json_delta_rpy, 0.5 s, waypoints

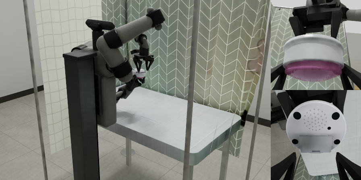R 311 -32 316, -3 3 -100, 97 -24 -4, 63. L 319 2 270, -4 -65 76, -100 8 2, 79. Camera -1063 -1126 824, 72 60 -34, 64 -77 0

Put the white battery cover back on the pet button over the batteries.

{"right": {"position": {"x": 1.8, "y": 3.1, "z": 2.5}, "rotation": {"roll": 6.1, "pitch": -1.5, "yaw": -1.0}, "grip": 0.08}, "left": {"grip": 0.74}}
